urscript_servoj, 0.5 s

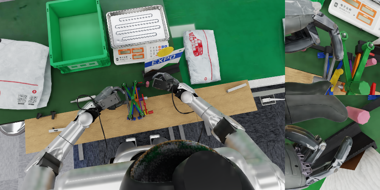R joints -31 -13 49 -56 7 1 -9, 430 -88 83, -6 81 -59, 97 -8 -21, 26, tips 66 138 105, 67 144 132, 26 100 80, 23 99 84, 8 124 87. L joints -23 23 -50 -81 0 -4 -5, 350 82 149, -9 -84 -53, -99 12 -2, 31, tips 41 -131 115, 23 -139 147, -11 -109 87, -17 -111 85, -26 -133 88. Camera 155 10 1008, 22 -3 -98, -13 -99 0
servoj([-0.5356, -0.2338, 0.8635, -0.9832, 0.1156, 0.0253, -0.1549]) # right
rq_move(192) # right
set_thumb([0.066, 0.138, 0.105]) # right
set_index([0.067, 0.144, 0.132]) # right
set_middle([0.026, 0.100, 0.080]) # right
set_ring([0.023, 0.099, 0.084]) # right
set_little([0.008, 0.124, 0.087]) # right
servoj([-0.4004, 0.4061, -0.8697, -1.4207, -0.0075, -0.0739, -0.0881]) # left
rq_move(181) # left
set_thumb([0.041, -0.131, 0.115]) # left
set_index([0.023, -0.139, 0.147]) # left
set_middle([-0.011, -0.109, 0.087]) # left
set_ring([-0.017, -0.111, 0.085]) # left
set_little([-0.026, -0.133, 0.088]) # left

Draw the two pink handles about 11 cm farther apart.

servoj([-0.5252, -0.1953, 0.8611, -0.9311, 0.1290, -0.0344, -0.1790]) # right
rq_move(179) # right
set_thumb([0.066, 0.139, 0.104]) # right
set_index([0.067, 0.143, 0.131]) # right
servoj([-0.7005, 0.3948, -0.9853, -0.9503, -0.1803, -0.2562, -0.3126]) # left
rq_move(185) # left
set_index([0.023, -0.139, 0.146]) # left
